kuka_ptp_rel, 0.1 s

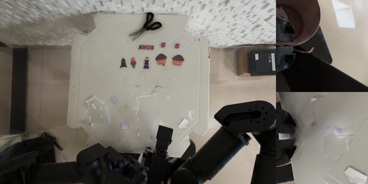R joints -81 -20 130 -151 -150 -62 -72, 127 -32 15, 0 0 -100, -24 -97 -1, 13. L joints -19 52 -82 -138 -8 40 -55, 2 6 -35, -50 -49 -72, -81 54 20, 10. Camera 315 -4 895, 7 6 -100, 2 -100 -5

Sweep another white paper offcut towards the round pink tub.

R: PTP_REL {A1 0.92, A2 -0.76, A3 -1.23, A4 0.14, A5 -1.55, A6 1.48, A7 0.13}
R: GRIP(11.7)
L: GRIP(0.0)
